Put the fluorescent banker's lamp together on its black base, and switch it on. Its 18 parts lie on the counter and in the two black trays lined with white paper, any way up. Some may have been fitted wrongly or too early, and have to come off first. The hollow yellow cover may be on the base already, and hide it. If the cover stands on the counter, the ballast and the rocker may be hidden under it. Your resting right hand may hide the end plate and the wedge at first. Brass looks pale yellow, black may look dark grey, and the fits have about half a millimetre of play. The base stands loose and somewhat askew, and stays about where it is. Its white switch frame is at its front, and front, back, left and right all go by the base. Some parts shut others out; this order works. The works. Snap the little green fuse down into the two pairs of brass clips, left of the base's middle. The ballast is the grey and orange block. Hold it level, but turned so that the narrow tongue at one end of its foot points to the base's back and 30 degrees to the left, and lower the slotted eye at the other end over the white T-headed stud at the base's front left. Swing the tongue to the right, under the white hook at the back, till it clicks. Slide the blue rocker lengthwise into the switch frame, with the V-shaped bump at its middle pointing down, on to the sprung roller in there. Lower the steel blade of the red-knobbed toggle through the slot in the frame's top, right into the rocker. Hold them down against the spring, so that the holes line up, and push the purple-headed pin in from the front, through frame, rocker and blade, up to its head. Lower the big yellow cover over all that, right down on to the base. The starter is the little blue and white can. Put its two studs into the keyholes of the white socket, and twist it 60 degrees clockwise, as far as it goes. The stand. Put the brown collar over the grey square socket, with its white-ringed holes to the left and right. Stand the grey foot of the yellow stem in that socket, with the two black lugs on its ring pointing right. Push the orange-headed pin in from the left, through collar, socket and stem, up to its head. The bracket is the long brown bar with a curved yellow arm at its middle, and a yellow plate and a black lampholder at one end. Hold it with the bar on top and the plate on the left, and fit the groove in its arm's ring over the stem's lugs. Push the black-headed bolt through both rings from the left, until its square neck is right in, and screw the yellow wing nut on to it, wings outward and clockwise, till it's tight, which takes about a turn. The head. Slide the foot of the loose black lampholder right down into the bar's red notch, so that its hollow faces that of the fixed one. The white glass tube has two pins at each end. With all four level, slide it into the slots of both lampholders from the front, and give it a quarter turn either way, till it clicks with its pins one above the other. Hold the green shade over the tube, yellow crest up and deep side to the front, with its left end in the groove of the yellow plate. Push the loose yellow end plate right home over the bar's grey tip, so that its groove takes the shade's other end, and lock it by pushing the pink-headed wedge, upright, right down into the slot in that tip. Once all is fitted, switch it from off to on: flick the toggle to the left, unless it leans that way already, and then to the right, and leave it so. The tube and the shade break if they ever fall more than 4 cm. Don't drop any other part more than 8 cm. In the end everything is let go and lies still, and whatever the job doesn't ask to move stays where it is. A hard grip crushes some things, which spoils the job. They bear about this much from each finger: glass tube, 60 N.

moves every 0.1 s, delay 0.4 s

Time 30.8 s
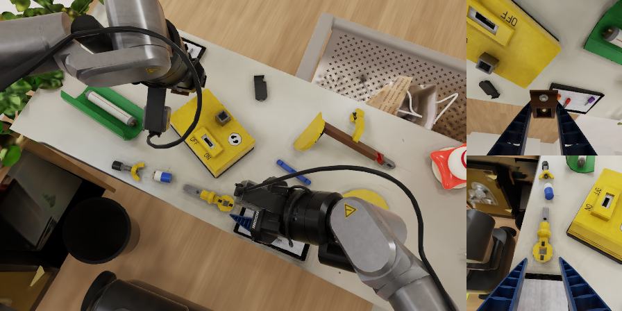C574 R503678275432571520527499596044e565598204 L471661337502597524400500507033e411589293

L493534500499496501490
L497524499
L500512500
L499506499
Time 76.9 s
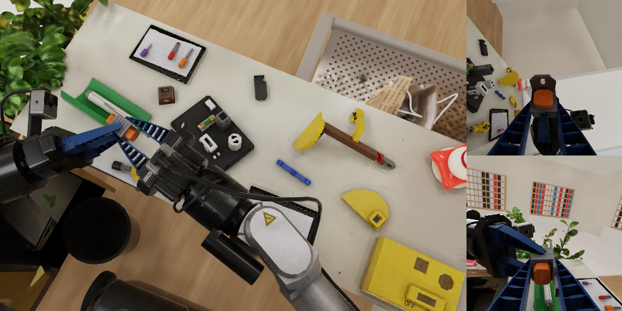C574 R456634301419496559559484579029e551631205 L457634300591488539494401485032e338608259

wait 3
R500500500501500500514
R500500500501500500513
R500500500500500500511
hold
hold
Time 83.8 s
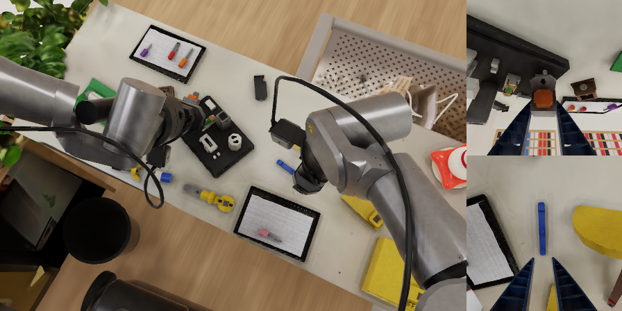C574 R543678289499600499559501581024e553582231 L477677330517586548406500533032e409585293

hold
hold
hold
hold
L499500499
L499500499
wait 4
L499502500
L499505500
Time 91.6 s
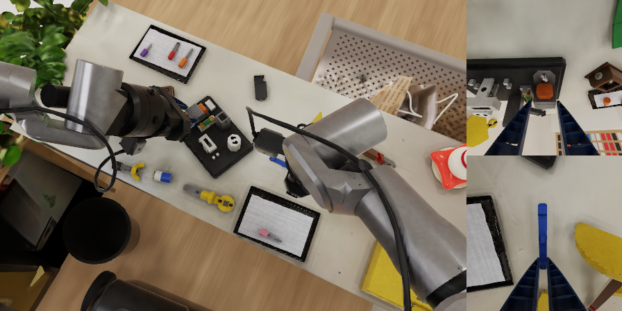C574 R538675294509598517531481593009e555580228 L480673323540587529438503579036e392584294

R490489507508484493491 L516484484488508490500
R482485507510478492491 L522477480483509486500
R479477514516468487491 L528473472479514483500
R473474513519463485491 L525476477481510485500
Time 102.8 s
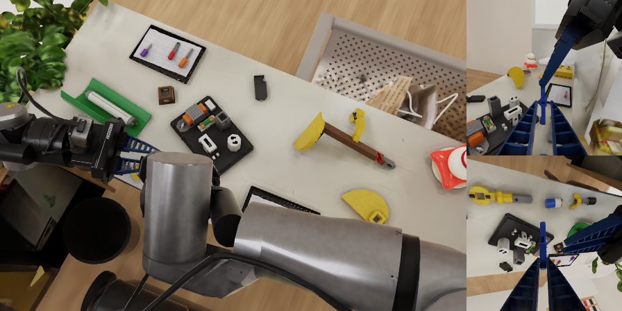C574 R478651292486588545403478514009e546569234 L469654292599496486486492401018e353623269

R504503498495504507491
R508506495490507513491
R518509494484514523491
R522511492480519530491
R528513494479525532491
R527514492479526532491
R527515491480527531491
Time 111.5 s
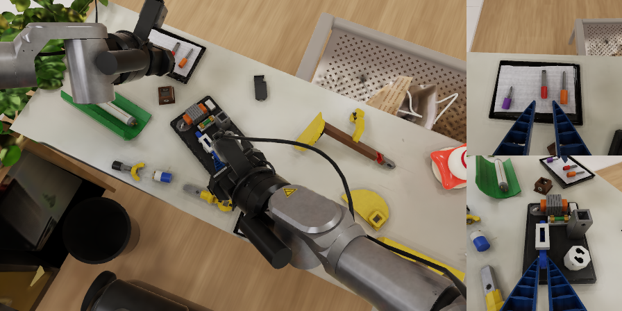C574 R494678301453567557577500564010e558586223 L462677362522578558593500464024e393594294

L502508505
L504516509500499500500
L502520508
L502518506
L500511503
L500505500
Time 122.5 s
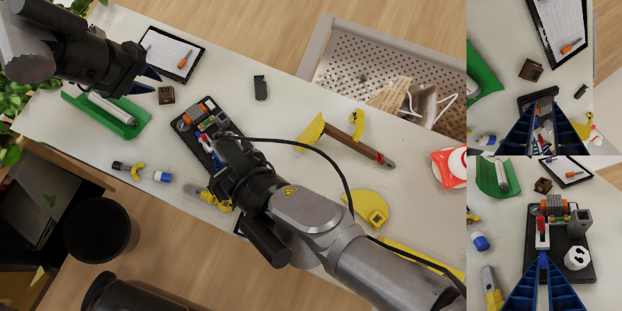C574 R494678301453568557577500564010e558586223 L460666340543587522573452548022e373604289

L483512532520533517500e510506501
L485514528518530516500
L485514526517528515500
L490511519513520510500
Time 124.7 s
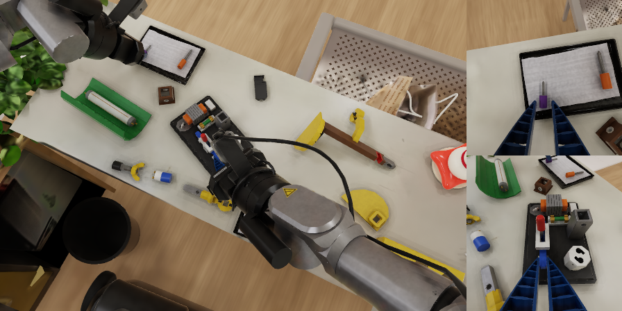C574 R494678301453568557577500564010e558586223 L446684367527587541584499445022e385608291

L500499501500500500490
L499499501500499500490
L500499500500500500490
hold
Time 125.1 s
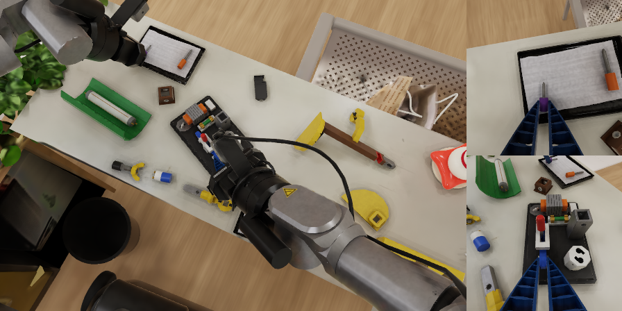C574 R494678301453568557577500564010e558586223 L446685367527588540583499444011e386609291

hold
hold
hold
L501490499
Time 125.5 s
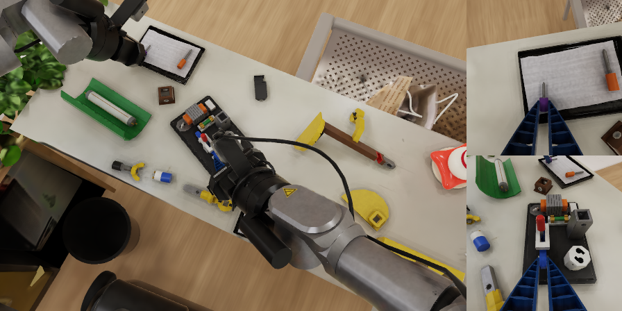C574 R494678301453568557577500564010e558586223 L446685367527588540583500445011e386609291

L501480497
L506480484498502497490
L509486470496504495490
L512491452493505492490
L515491440491506490490
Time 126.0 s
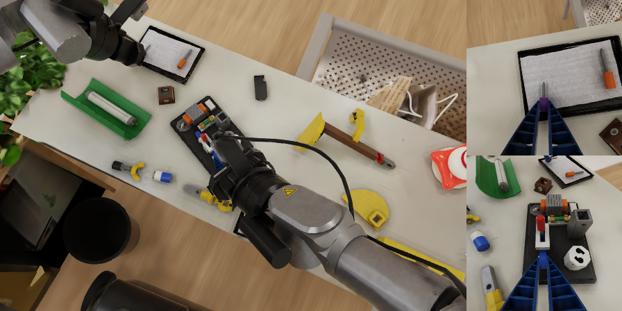C574 R494678301453568557577500564010e558586223 L446681366527588540583500445011e384607291

L517492435491508490490
L518492436491508490490e474509488
L520494436490507490490e480513488
L522497436490506489490
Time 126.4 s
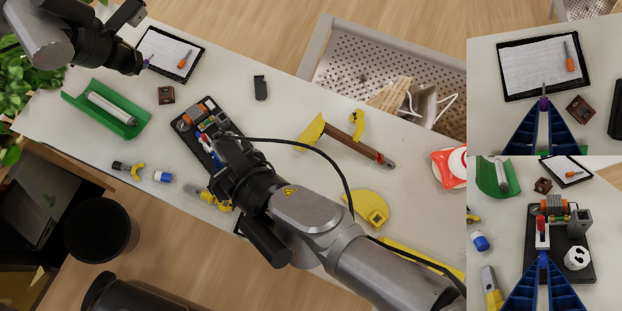C574 R494678301453568557577500564010e558586223 L452675348539587530578485440011e375606289

L526502439491507490490
L528507441492507491490
L531514451493505492490
L531521460494504494490
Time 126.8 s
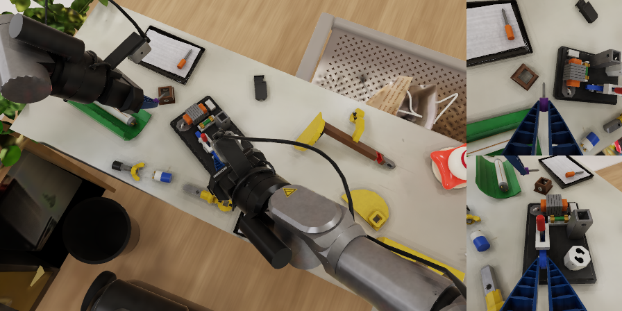C574 R494678301453568557577500564010e558586223 L462672322555582514568466435011e367609285

L525519473496503496490
L518514481497502498490
L508508492
L503504497
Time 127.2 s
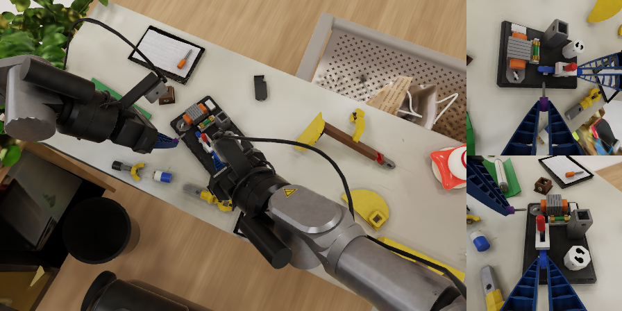C574 R494678301453568557577500564010e558586223 L474676303564576502558453433011e367615283

L500502501
hold
hold
hold
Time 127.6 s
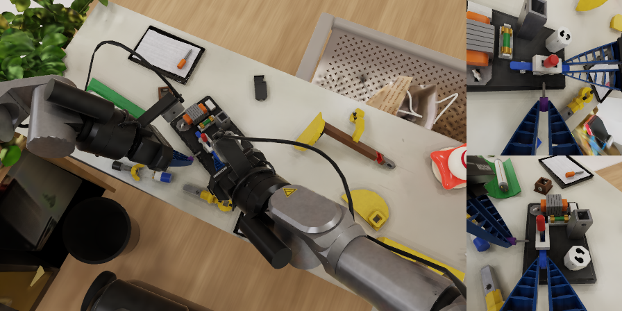C574 R494678301453568557577500564010e558586223 L479679299566575499556451433011e371620283

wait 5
L503500503
L507501506
L506499504
L502499501
hold
hold
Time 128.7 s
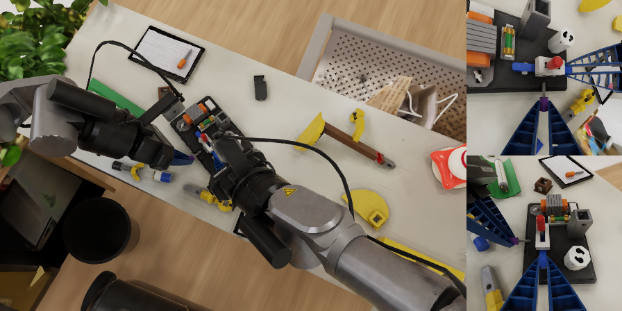C574 R494678301453568557577500564010e558586223 L480680300566575499556450434012e371620283

L502499501
L504499503
L505499504
L505499504
L503499502
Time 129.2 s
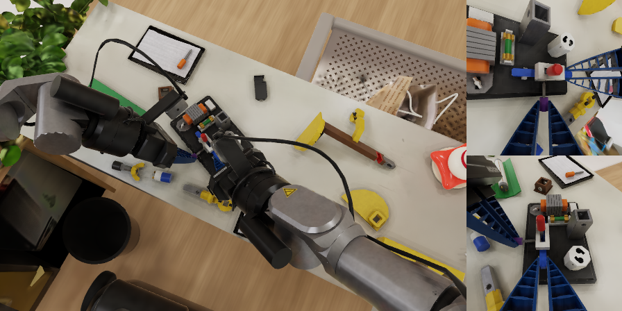C574 R494678301453568557577500564010e558586223 L481680300566575499556450434012e373620283

hold
hold
hold
L505500503
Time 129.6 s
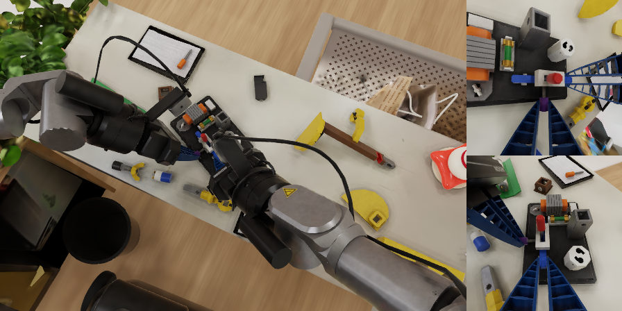C574 R494678301453568557577500564010e558586223 L482680302566575499556450434012e375620284

L509500507
L508500506
L506500504500499499490
L503500502
hold
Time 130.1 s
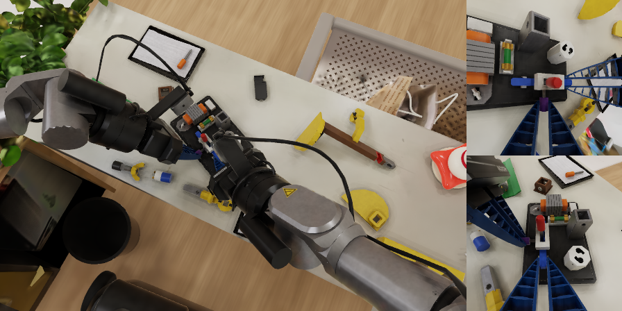C574 R494678301453568557577500564010e558586223 L484680303566575499556450434012e376620284

hold
hold
R500500500500500500514 L501500501500500500514
R500500500500500500512 L501500501500500500512
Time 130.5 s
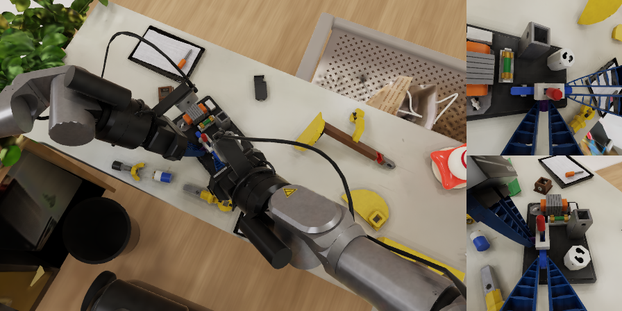C574 R494678301453568557577500564010e558586223 L485680304566575499556450434012e378621285

R500500500500500500509 L501499500500500500510
hold
hold
hold
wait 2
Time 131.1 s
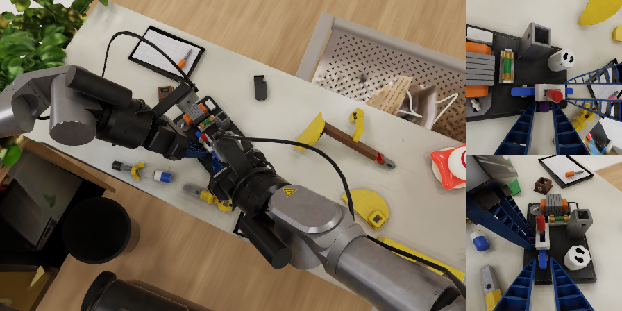C574 R494678301453568557577500564020e559585222 L486680304566575499556450434023e378621285

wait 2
R506492493
R511484486
R523483480498507502500
R529486477495514504500
R541492471490527507523
R548495467488535509523
R552497464486539510514 L492491501
R552497464486540511500 L484482501
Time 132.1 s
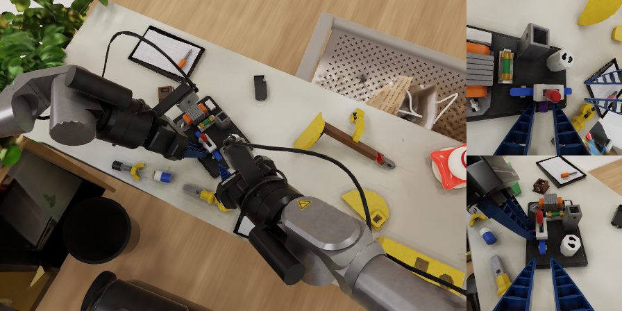C574 R501673293456568559583505556020e562580213 L486680304566575499556450434023e378621285

R552496464487540511500e502495452 L474471503510502495500
R552497464486539511500e500496455 L468466502519505490500
R553497464486539511500 L463463501528509486500
R553496465486540510500 L462462501535510483500
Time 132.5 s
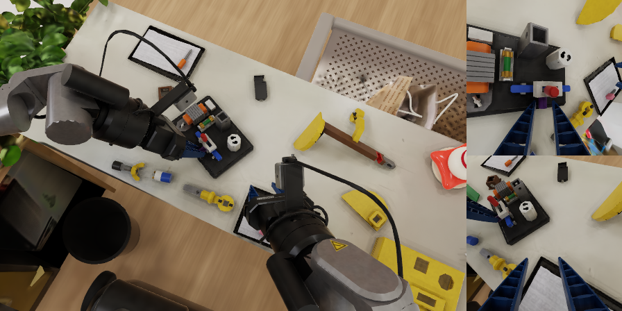C574 R522671280480576562597524502042e565575196 L483676304566575499556450434023e372618283

R553495465487540510500 L463466500534509483500
R553494467487540510500 L465471498530509485500
R555495466487540510500 L474480500521506490500
R554494468487540510500 L481490500512503494500
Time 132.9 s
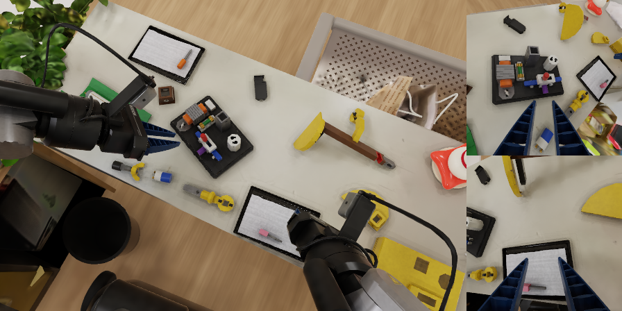C574 R543671265500587549576532444042e565572181 L470659306581556518539473412023e354609276

R554495466486540510500 L491496499506502497500
R554495467487540510500 L496500500
R550496469488537509500 Le499504498
R545497471488533508500
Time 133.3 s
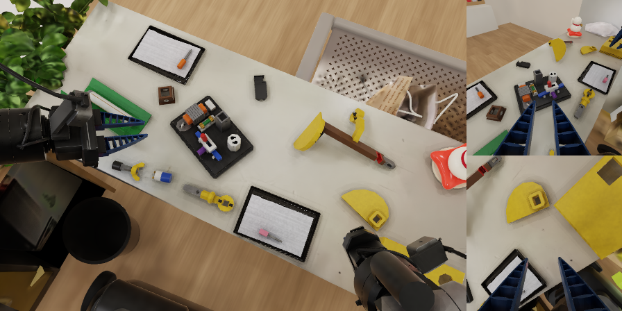C574 R564670250508596527527524407042e564570175 L460649305591534525527498404023e341598266

R532499478491524506500
R522500485494516504500
R510500492497508502500
R504501497
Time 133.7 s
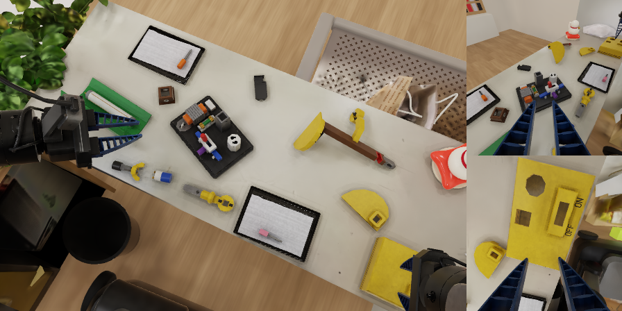C574 R584668237502600505473506404042e564571177 L459649305591534525526500403023e340595266

hold
hold
hold
hold
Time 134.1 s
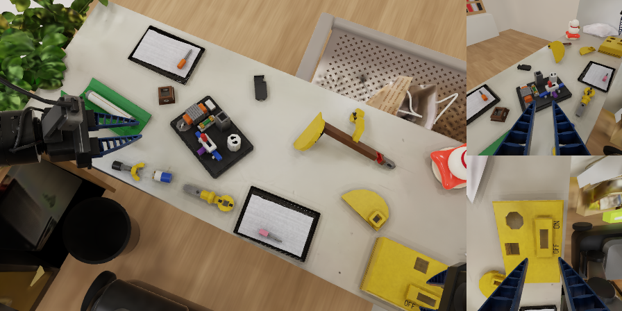C574 R590668234500600500459500409042e565571180 L459649305591534525526500403023e340595266

hold
hold
hold
R500511500
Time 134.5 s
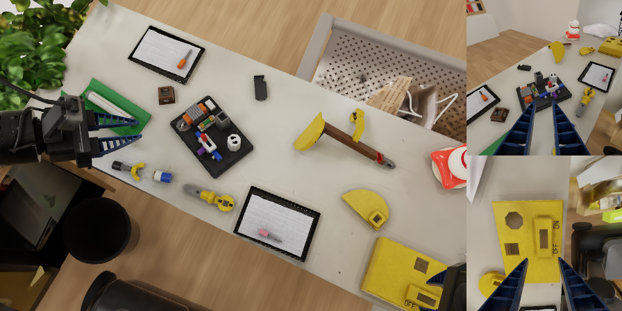C574 R590668234500600500459500409042e565572181 L459649305591534525526500403023e340595266

R499521499
R499523497
R499520498
R500511499
R499504498
R500500500500500500460
R500500500500500500460
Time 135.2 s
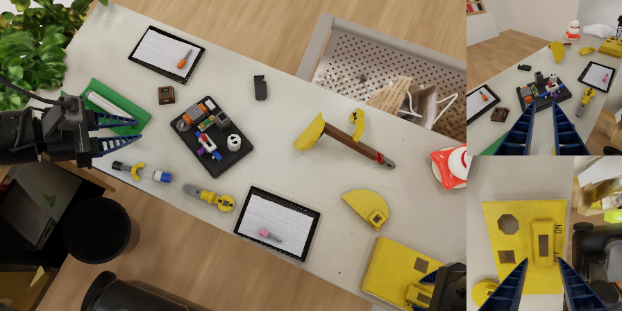C574 R590676234500600500459500409042e565573183 L459649305591534525526500403023e340595266

R500500500500500500471
R500500500500500500473
R500500500500500500473
R500500500500500500473
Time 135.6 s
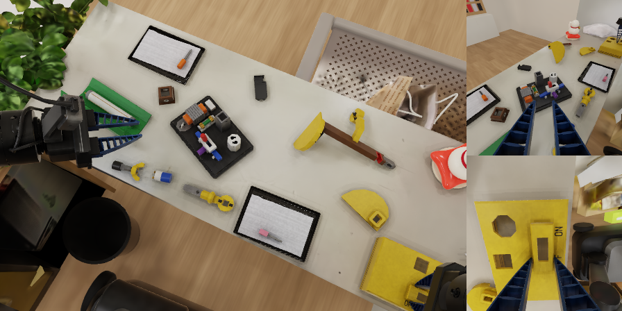C574 R589677233499600500459500409028e566573183 L459649305591534525526500403023e340595266

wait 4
R499489501
R497478501
R486469513501502500490
R474467523502504500490
R462469537503504500490
R457472543502505501490
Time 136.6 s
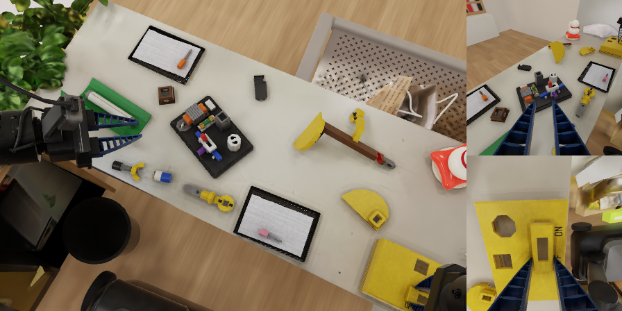C574 R589673233499600499459498409028e565572183 L459649305591534525526500403023e340595266

R452475547502504501490
R451478547502504501490
R450480546502503501490e501506533
R450482546501503500490e500508538
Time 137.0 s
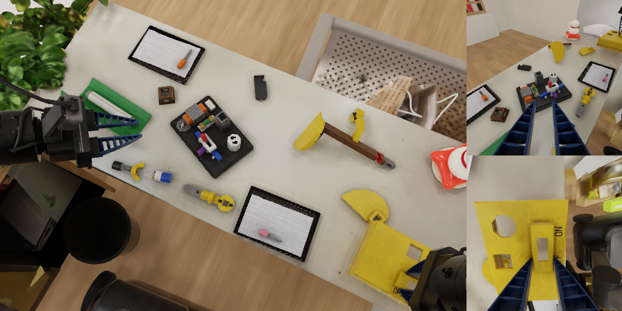C574 R575662244498600500450499413028e565570185 L459649305591534525526500403023e340595266

R448487544501504501490
R447487543501504501490
R447487543501504500490
R445488543500504500490
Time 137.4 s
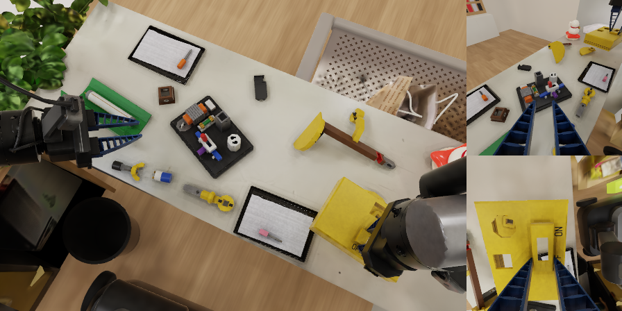C574 R555654262497600501443499418028e564570198 L459649305591534525526500403023e340595266

R444490542500504500490
R444492542501505500490e474510551
R443495540500505500490e469512550
R441498539500505500490
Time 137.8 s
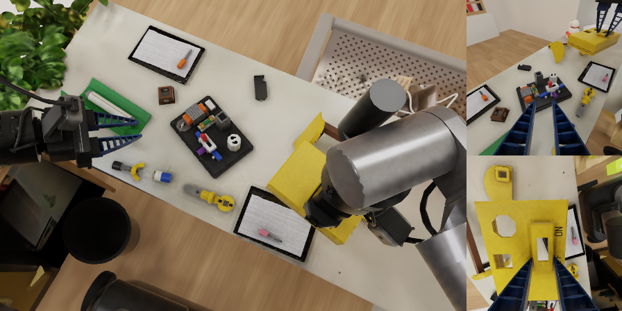C574 R534650278497600501436498423028e559572216 L459649305591534525526500403023e340595266

R442500538500505499490
R443502538500505499490
R450508535499504498490
R455512532499504498490e447516532
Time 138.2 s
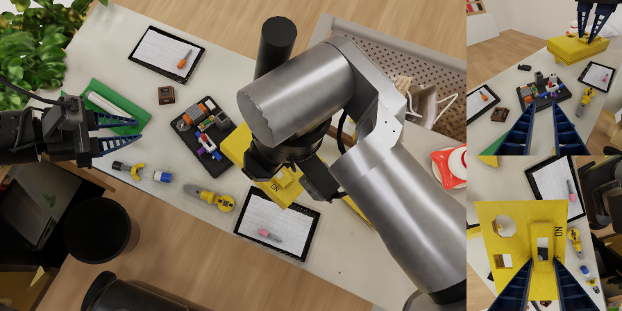C574 R511649293497600500429498429028e546575236 L459649305591534525526500403023e340595266

R469511524500503499490e460515521
R478509515500502500490
R492504508
R497501503
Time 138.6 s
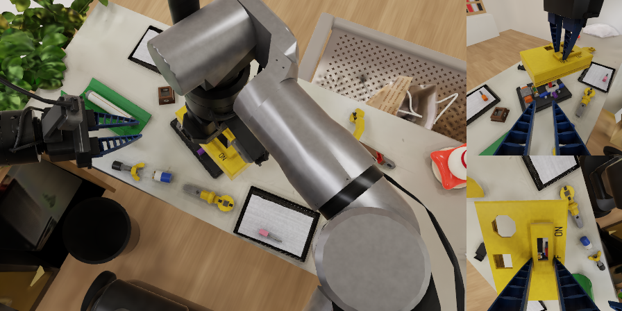C574 R491652308500600500425500434028e528578250 L459649305591534525526500403023e340595266

R501499502
R500499501
hold
hold
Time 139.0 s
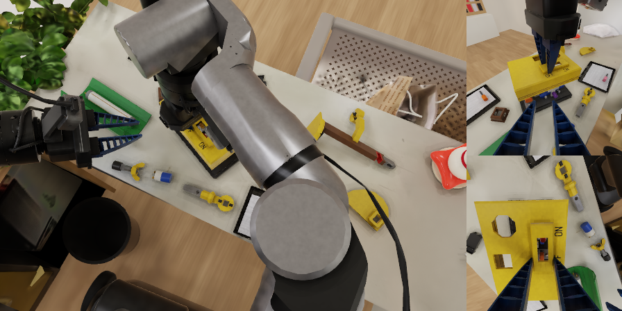C574 R485655311500600499423499436028e518581255 L459649305591534525526500403023e340595266

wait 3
R500508500
R500517500
R501525498
R501527498
R501522498
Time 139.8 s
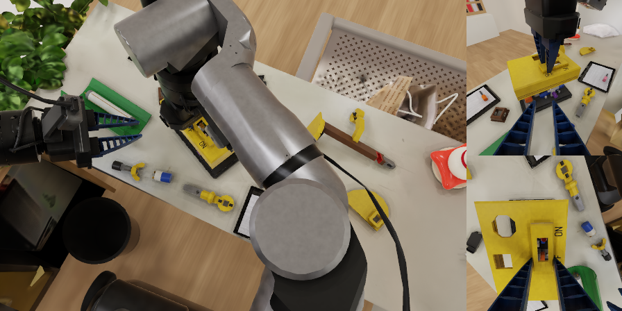C574 R485655312500600500424500435028e518582255 L459649305591534525526500403023e340595266

R500517499
R500509500
R500504499
hold
